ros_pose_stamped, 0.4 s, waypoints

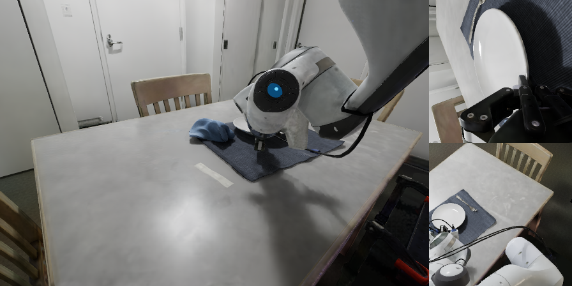R 544 11 38, 50 -64 -58, -35 46 -81, 6. Camera 190 518 312, 66 -59 -47, -64 -76 5
pose: {position: {x: 0.5445, y: 0.0109, z: 0.0379}, orientation: {x: -0.288, y: 0.841, z: -0.433, w: 0.149}}
gripper: {position: 0.0057}

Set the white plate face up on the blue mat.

pose: {position: {x: 0.5502, y: 0.0174, z: 0.0287}, orientation: {x: -0.287, y: 0.838, z: -0.440, w: 0.149}}
gripper: {position: 0.0000}
